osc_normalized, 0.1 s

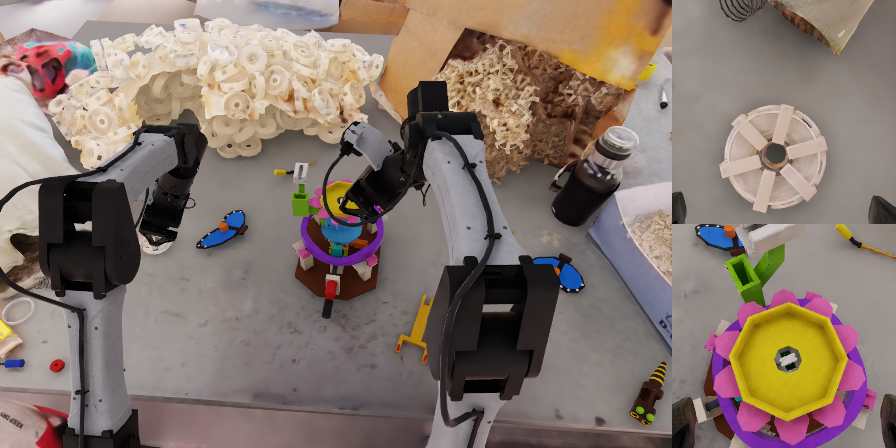R 441 -78 217, 27 58 -77, 91 -42 0, 93. L 435 333 63, -6 48 -87, 99 13 1, 89. Camera -48 -95 761, 60 7 -80, 12 -99 0

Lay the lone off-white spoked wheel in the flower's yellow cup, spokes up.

[0.000, 0.000, 0.000, 0.000, 0.000, 0.000, -0.89, -0.006, 0.012, -0.033, 0.000, 0.000, 0.000, -0.81]
